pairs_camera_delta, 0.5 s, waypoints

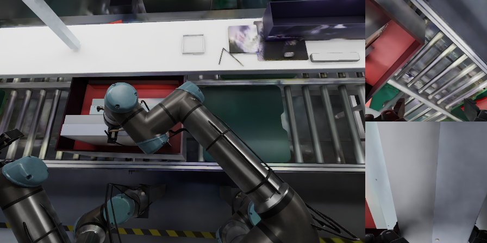R -275 20 690, -42 26 87, -2 95 -30, 86. L -614 75 622, -27 -13 95, -76 64 -13, 88. Camera 1037, -7 -28 -96

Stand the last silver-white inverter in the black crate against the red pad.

R: position x=+7 y=+29 z=+105 rotation rx=+0.7 ry=-0.9 rz=+0.2 grip=-41 | L: position x=+0 y=+0 z=+0 grip=+1
